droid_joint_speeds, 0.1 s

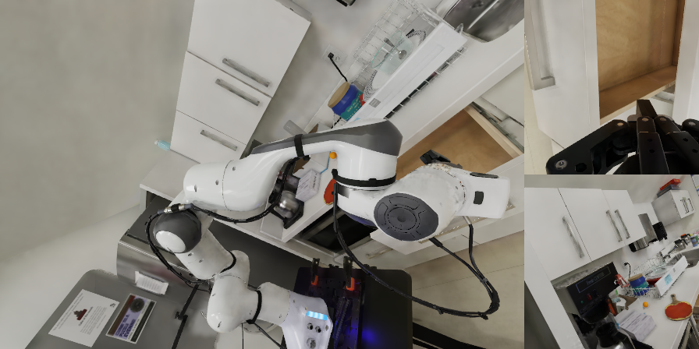R joints -58 35 -9 -111 74 126 -48, 381 -508 41, 70 18 -69, 67 17 72, 0. Camera -12 -769 512, 50 85 -16, 31 -34 -89

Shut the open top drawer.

[-0.12, 0.35, -0.03, 0.32, -0.06, -0.08, -0.07, 1.00]
